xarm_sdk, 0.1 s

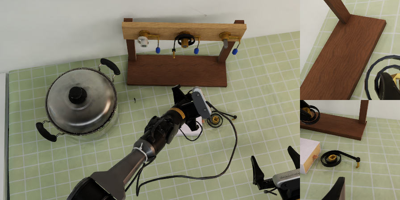R 172 -289 153, 94 5 -34, 9 -99 8, 100. L 383 -115 118, 52 -60 -61, -85 -30 -42, 20. Camera 95 74 987, 33 -5 -94, -15 -99 0
right.set_servo_cartesian([171.6, -288.9, 152.7, 166.9, -69.3, 17.3])
right.set_gripper_position(850)
left.set_servo_cartesian([382.7, -115.5, 118.1, -145.2, -42.0, -95.5])
left.set_gripper_position(168)

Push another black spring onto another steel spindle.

right.set_servo_cartesian([171.6, -288.9, 152.7, 166.8, -69.3, 17.4])
left.set_servo_cartesian([393.5, -128.9, 144.9, -130.0, -39.0, -109.4])
left.set_gripper_position(0)
